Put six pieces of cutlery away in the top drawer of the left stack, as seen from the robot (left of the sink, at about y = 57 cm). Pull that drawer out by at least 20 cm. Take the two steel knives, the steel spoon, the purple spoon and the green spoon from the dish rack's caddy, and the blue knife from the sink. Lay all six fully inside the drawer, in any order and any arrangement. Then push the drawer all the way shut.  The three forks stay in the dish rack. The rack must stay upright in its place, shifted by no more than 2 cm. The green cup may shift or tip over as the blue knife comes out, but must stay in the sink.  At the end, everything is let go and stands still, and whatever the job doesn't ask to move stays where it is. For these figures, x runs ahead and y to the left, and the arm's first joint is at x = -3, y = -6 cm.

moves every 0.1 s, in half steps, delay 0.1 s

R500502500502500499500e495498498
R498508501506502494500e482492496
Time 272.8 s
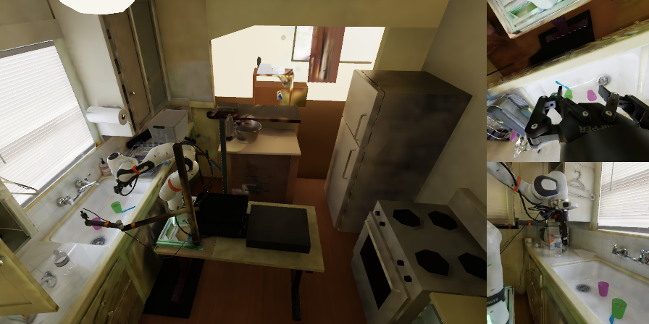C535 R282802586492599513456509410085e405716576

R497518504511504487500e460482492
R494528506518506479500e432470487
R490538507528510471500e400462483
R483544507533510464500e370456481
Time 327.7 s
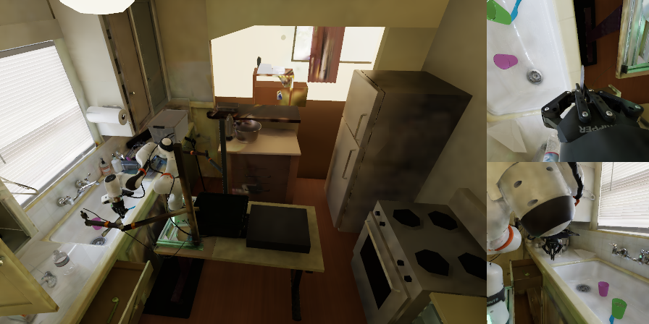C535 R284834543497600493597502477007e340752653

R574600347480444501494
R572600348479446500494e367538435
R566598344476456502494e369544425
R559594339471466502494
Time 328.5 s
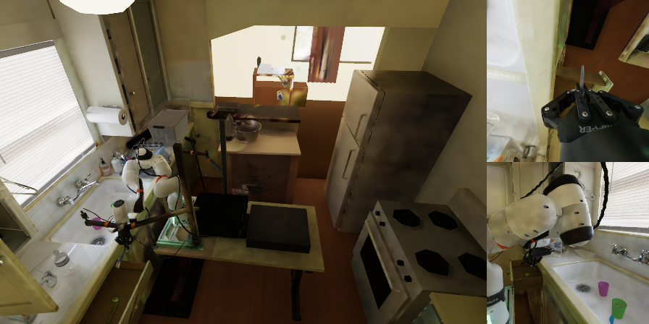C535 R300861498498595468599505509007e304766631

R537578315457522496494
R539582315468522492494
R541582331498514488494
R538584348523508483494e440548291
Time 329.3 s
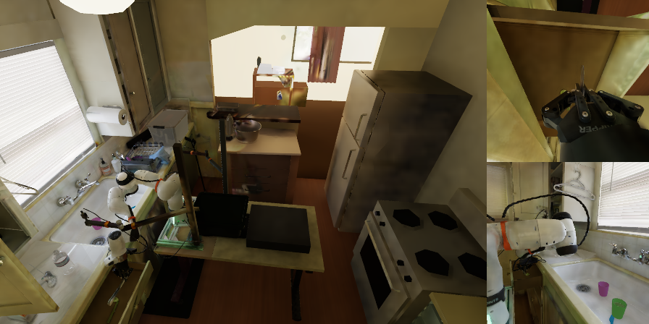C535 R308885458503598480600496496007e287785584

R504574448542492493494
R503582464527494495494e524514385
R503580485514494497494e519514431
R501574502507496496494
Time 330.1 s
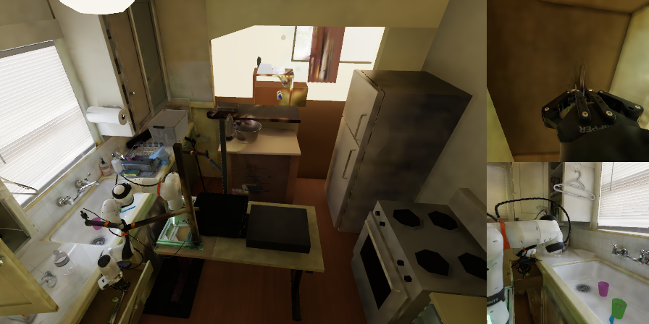C535 R306898451506600500600494497007e290788561

R513512500499496498530
R512510501499496498530
R512510501500498500528
R510510502500498500519
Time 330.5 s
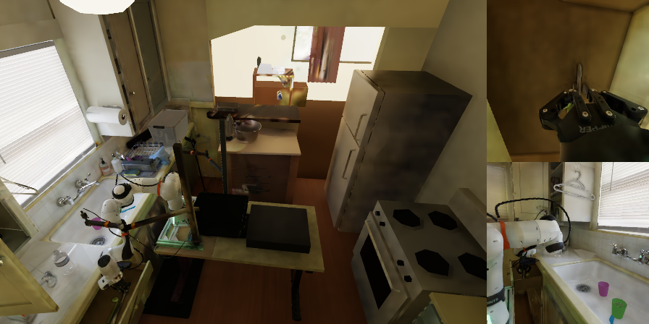C535 R307898451506600500600494498027e290788561

R510510502500498500510
R510510502
R510510502
R511510503
R509510504
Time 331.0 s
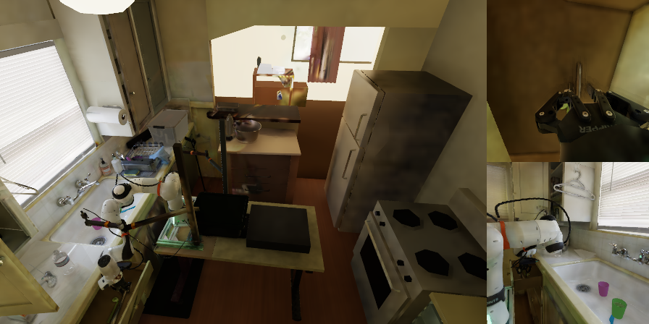C535 R307899450507600500600493498037e290788561

R506508503
R505506504
R502504504
R502504504
R502504504
R502504504
R502504504
R502504504
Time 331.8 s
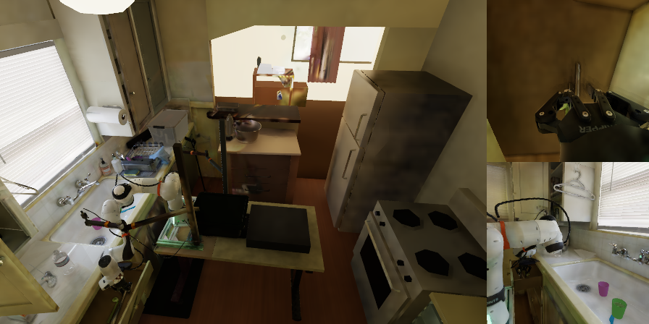C535 R308899451507600500600493498037e290788560

R502502504
hold
hold
hold
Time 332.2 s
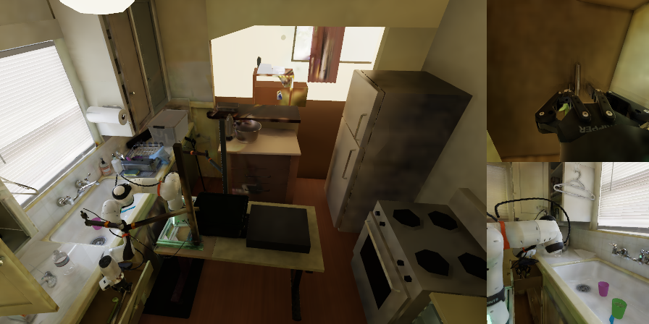C535 R308900451507600500600493499037e290788560

hold
hold
hold
hold
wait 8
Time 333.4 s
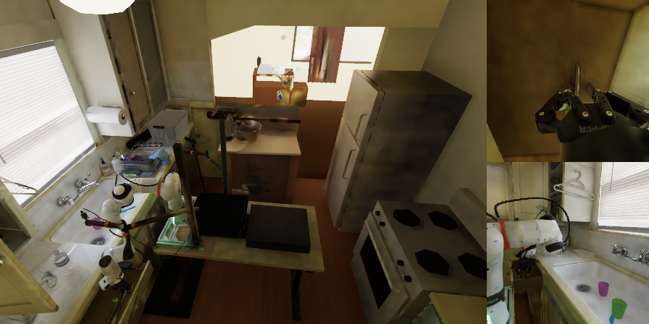C535 R308899451506600500600494499037e290786561

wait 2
R499470503498500501500
R498440505494500501500
R497418524476500506500
R492406545457500512500
R489412567443498517500
R491420584435498519500
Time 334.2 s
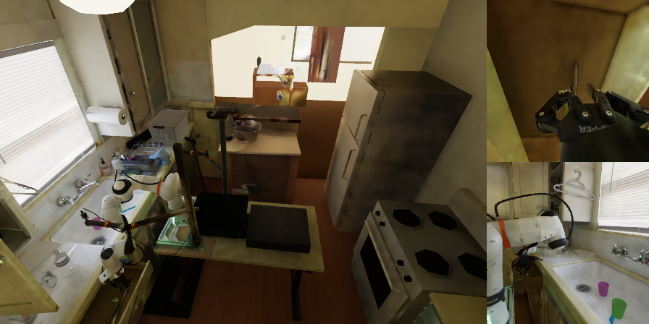C535 R307889452502599484600498501037e288781572

R498416601435492519500
R501410608436488521500e520460707
R502398626459478520500
R498388640479468520500
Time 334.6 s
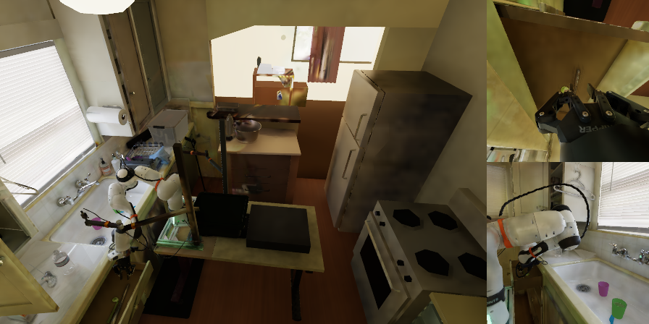C535 R306881466496591458600506504037e288775596

R493388642508460523500
R488390643528454526500
R487392645542450527500
R485396649547448529500
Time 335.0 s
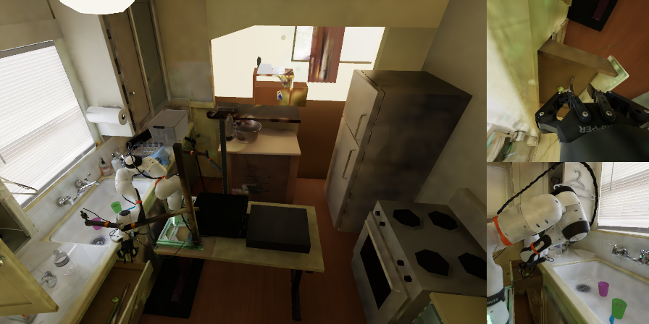C535 R307866489502591460596509525037e301756617

R472404663549448528500
R460412678547450525500
R443418681539454518500
R428416675531458511500
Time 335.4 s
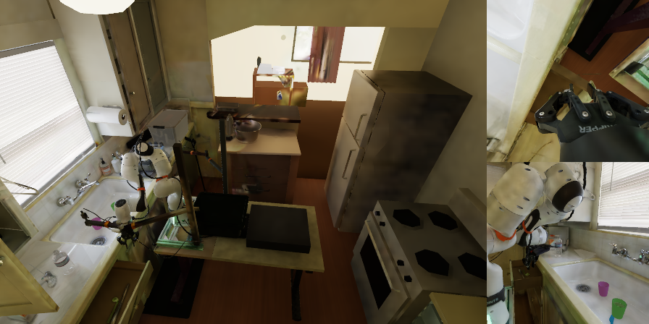C535 R304854514500599485587507548037e320736627

R414412664520464507500
R404406651514468504500
R400400644508470502500
R396398644508472502500
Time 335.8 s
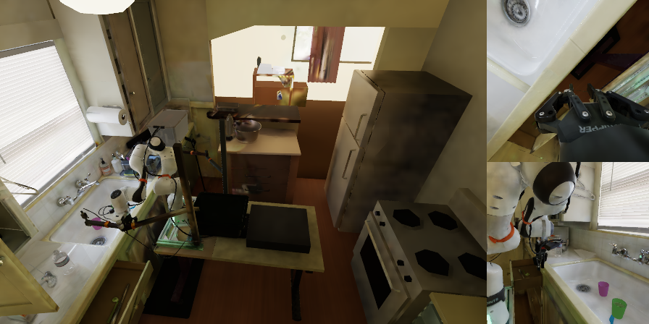C535 R295848537502600499580499560037e335735639

R392394646507474505500
R391394652511476508500
R395394659514476509500
R398394666516476512500
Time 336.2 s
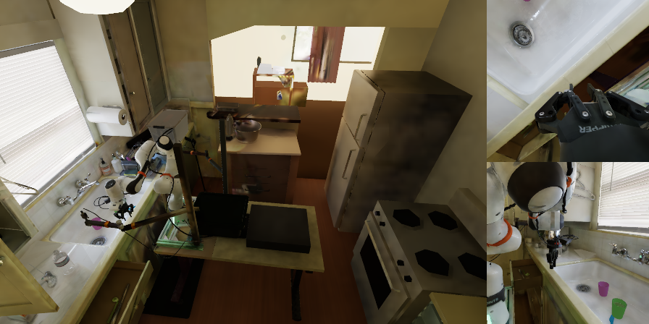C535 R282839563503600509571492570037e349740649

R402394673519478515505
R404396681522478520505
R408396688527480524500
R414398694530480527500
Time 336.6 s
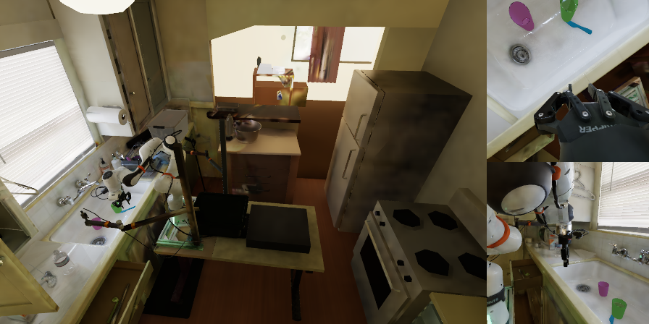C535 R272830586499598521563485576042e359742653

R421398699531482529500
R427396703533482532500
R436396707536484533500
R444394709538484536500
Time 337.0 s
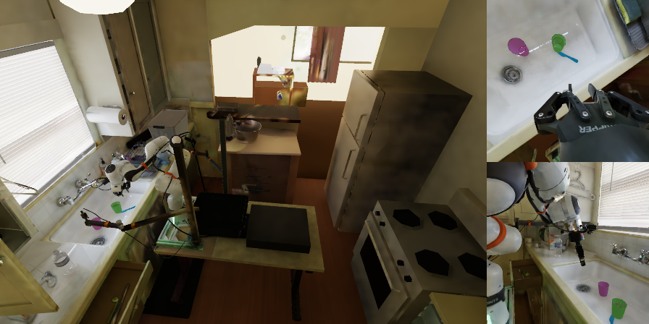C535 R263822612486592536556477580042e371743654

R454396711540486540500
R462398709541486542500
R466398707540484544500
R468400706540484544500
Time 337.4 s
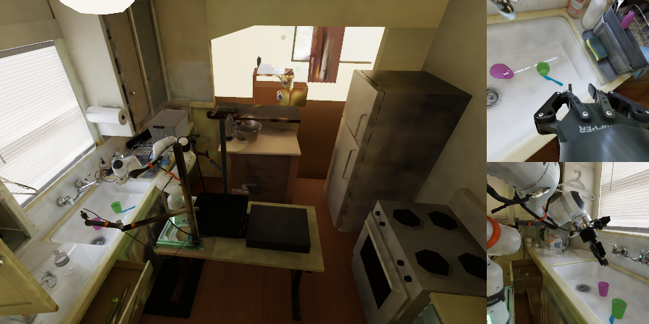C535 R257813640470579553553468579042e386747654

R471400708540486544500
R474400709540486544500
R468414706536488542500
R460426708532492538500
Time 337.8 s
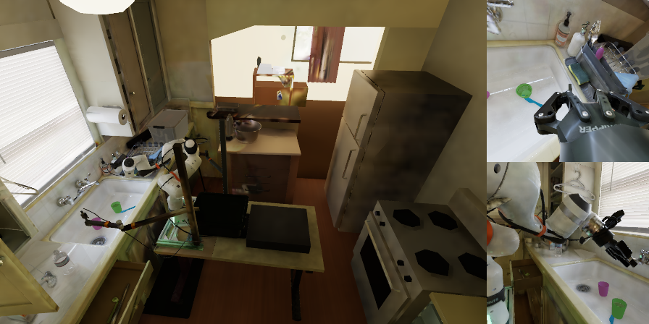C535 R254807663454564562551462577042e398753653

R447452697522496529500
R437472686516500521500
R438478656509502518500
R442476629508504514500
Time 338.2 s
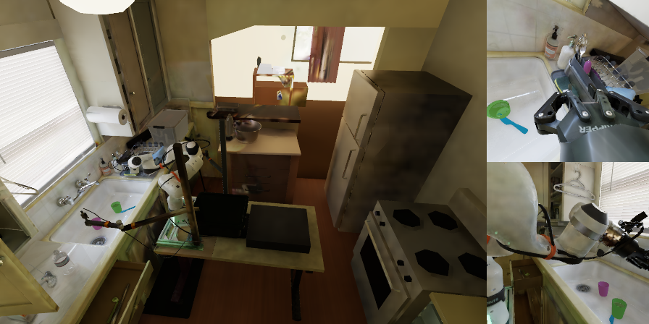C535 R247809687446554565551460576042e400759655

R457466593508504514500
R474456571507504512500
R487452557505504513500
R496450552505506513500
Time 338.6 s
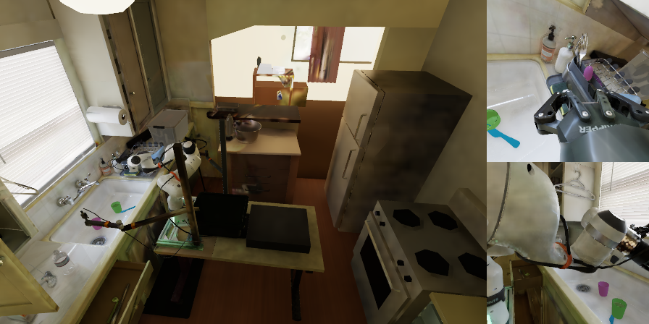C535 R242811693445553565550459576042e395761658

R501452552505506513500
R500454550505506513500
R500454550505506513500
R500454550505506513500
R500454550505506513500
R500454550505506513500
R500458543504506512500
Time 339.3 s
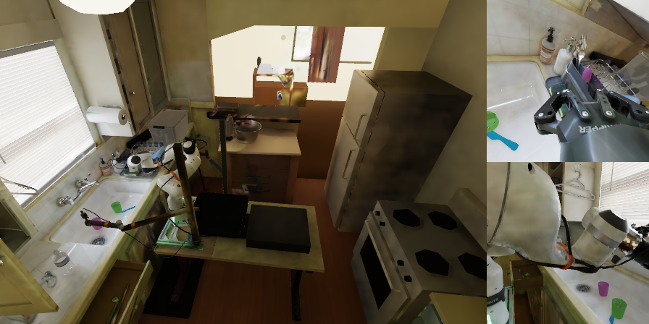C535 R241809696445551566552459575042e395762658

R503468528500504509500
R504480512
R505488504
R505490502
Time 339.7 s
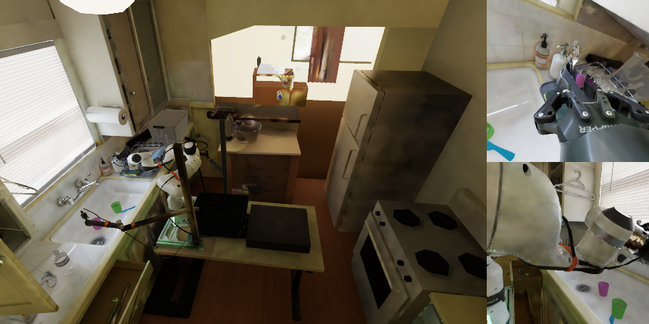C535 R241806699444549567555461574042e396764659

R505490502
R505490502
R505490502
R506492503
R505494502
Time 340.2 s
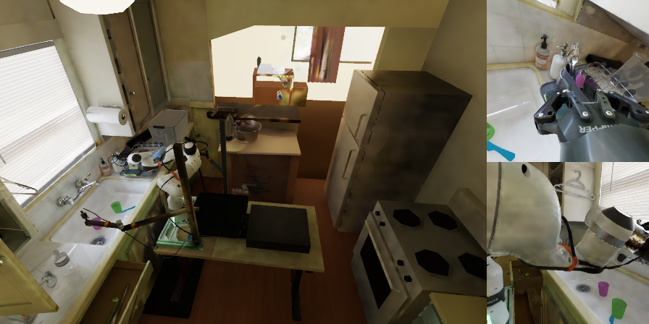C535 R241805699444549567555461574042e396765659

R504498500
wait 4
R491508509
R478516523
R465526537
